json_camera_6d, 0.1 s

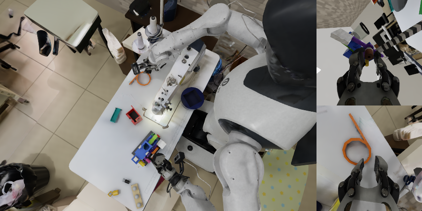R -101 -244 1039, -47 19 86, -34 -94 3, 31. L -18 261 744, -73 -65 21, -41 66 64, 25. Camera 1017, 0 -24 -97
{"right": {"position": [-0.101, -0.244, 1.039], "rotation": [-0.817, 0.279, -0.504, -0.338, -0.941, 0.027], "gripper": 0.031}, "left": {"position": [-0.018, 0.261, 0.744], "rotation": [0.554, -0.377, 0.743, -0.405, 0.657, 0.635], "gripper": 0.025}}

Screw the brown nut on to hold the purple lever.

{"right": {"position": [-0.101, -0.244, 1.039], "rotation": [-0.817, 0.278, -0.504, -0.338, -0.941, 0.028], "gripper": 0.032}, "left": {"position": [-0.022, 0.257, 0.745], "rotation": [0.554, -0.376, 0.743, -0.407, 0.656, 0.636], "gripper": 0.000}}
